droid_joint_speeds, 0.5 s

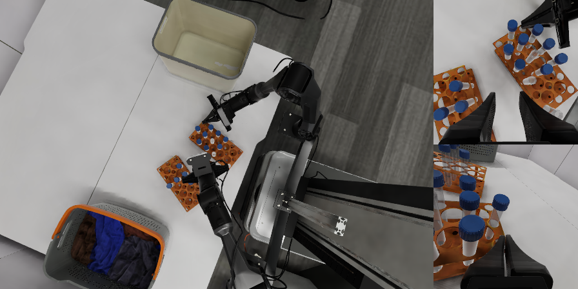R joints -3 115 -37 -58 -57 -4, 384 -178 71, 62 67 -40, 78 -55 28, 0. L joints -44 102 -75 -8 39 13, 316 -8 160, 31 -38 -87, -79 -62 -1, 31. Camera 270 8 1033, 3 -12 -99, -92 -39 1

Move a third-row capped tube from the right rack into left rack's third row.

[0.00, 0.00, -0.01, -0.02, 0.00, 0.01, 1.00, -0.15, 0.24, -0.28, -0.11, 0.08, 0.25, 0.70]
